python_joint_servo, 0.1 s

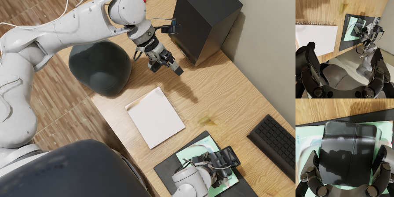R joints -85 -86 66 -112 -103 33 76, 409 -155 39, 57 -13 -81, -17 -98 4, 108. L joints 43 -36 -59 -95 -21 34 -71, 452 202 233, 18 -68 -71, 18 -68 71, 100. Camera 210 4 974, 16 21 -96, 80 -60 0
right.servo_j([-1.483, -1.500, 1.156, -1.951, -1.789, 0.571, 1.322])
right.gripper.move(0.108)
left.servo_j([0.758, -0.627, -1.030, -1.654, -0.369, 0.586, -1.241])
left.gripper.move(0.100)

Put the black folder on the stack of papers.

right.servo_j([-1.487, -1.515, 1.176, -1.946, -1.770, 0.491, 1.309])
right.gripper.move(0.105)
